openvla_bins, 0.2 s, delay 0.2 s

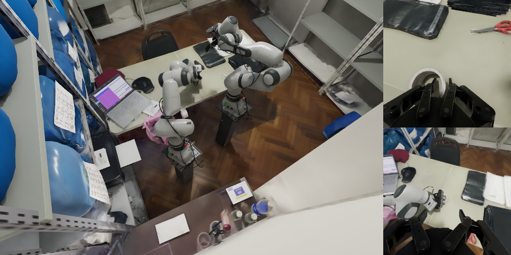R 151 -645 1566, -33 14 93, 71 -61 35, 89. L 74 -494 1904, 36 13 92, 68 64 -36, 40. Camera 1440, 0 -49 -87

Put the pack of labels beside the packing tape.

128 128 128 128 128 128 255 128 129 128 128 128 128 116
